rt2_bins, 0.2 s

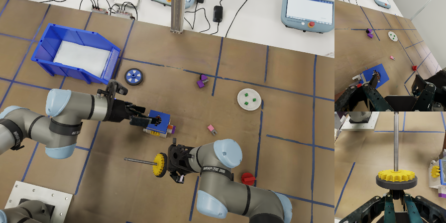R 312 -116 134, -16 49 -86, 98 15 -10, 19. L 460 -17 237, 23 -76 -61, -49 -63 60, 88. Camera 256 -122 972, 30 7 -95, 22 -98 0

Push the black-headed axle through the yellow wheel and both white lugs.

0 127 133 124 124 134 113 254 128 128 128 128 128 128 0
